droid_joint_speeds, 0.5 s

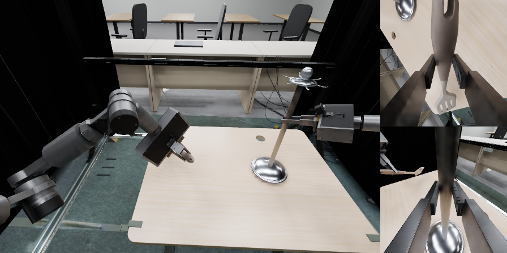R joints 146 -54 -91 -65 89 86 -52, 658 -331 264, 54 77 -33, 82 -58 -1, 18. L joints -144 -94 146 -92 -42 89 66, 580 19 160, 26 -46 -85, -61 60 -51, 23. Torso joints 453. Base. Head 0 38. Camera 138 1 624, 80 0 -61, 1 -100 1

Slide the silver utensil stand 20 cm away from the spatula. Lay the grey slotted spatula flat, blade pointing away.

[0.01, 0.01, 0.09, 0.07, -0.03, 0.09, -0.08, 1.00, 0.02, -0.01, 0.01, 0.04, 0.05, 0.09, 0.31, 1.00, 0.000, 0.000, 0.000, 0.000, 0.00, 0.00]
